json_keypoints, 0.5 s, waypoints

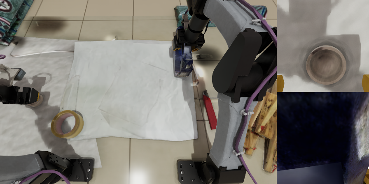R 496 -210 76, 11 1 -99, -1 -100 -1, 56. L 258 453 59, 28 0 -96, -3 -100 -1, 80. Camera 72 -13 546, 40 1 -92, 2 -100 -1
{"right": {"points": [482.5, -210.3, 194.9, 496.4, -171.7, 75.9, 495.5, -247.5, 75.4]}, "left": {"points": [224.2, 452.1, 174.0, 256.9, 402.7, 58.3, 259.6, 502.5, 59.6]}}

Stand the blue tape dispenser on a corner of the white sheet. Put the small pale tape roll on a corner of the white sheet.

{"right": {"points": [486.3, -213.9, 195.8, 505.7, -184.9, 77.1, 502.9, -245.1, 77.3]}, "left": {"points": [217.5, 447.8, 169.4, 248.1, 395.8, 54.2, 251.0, 496.0, 53.4]}}
